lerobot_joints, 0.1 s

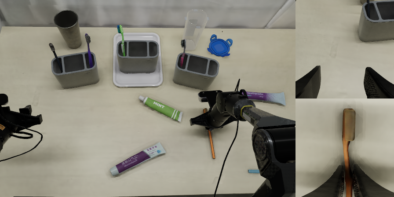R joints 5 110 -53 0 37 -1, 306 -262 18, 1 0 -100, 12 -99 0, 10. L joints 8 57 -27 -7 20 8, 269 332 196, 72 8 -69, 11 -99 0, 50. Camera 0 -8 879, 43 -3 -90, 2 -100 5
{"right_j1.pos": 4.9, "right_j2.pos": 110.0, "right_j3.pos": -53.2, "right_j4.pos": 0.4, "right_j5.pos": 37.5, "right_j6.pos": -0.8, "right_grip.pos": 10, "left_j1.pos": 7.8, "left_j2.pos": 56.9, "left_j3.pos": -27.3, "left_j4.pos": -7.0, "left_j5.pos": 20.4, "left_j6.pos": 7.8, "left_grip.pos": 50}

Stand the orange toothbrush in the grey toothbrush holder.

{"right_j1.pos": 7.3, "right_j2.pos": 105.0, "right_j3.pos": -55.5, "right_j4.pos": 2.1, "right_j5.pos": 37.1, "right_j6.pos": -0.3, "right_grip.pos": 0, "left_j1.pos": 8.0, "left_j2.pos": 57.5, "left_j3.pos": -27.4, "left_j4.pos": -7.2, "left_j5.pos": 20.5, "left_j6.pos": 8.3, "left_grip.pos": 50}
